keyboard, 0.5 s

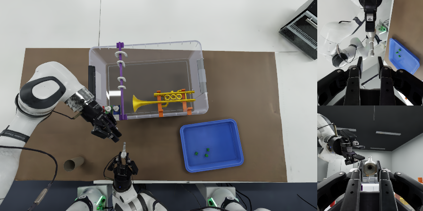R -141 651 -129, 12 -52 84, 99 -2 -15, 27. L -160 603 -46, 62 35 -70, 10 85 51, 30. Camera 891, 1 99 13, 100 -1 0

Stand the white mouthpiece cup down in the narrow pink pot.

R> x27 L> x1
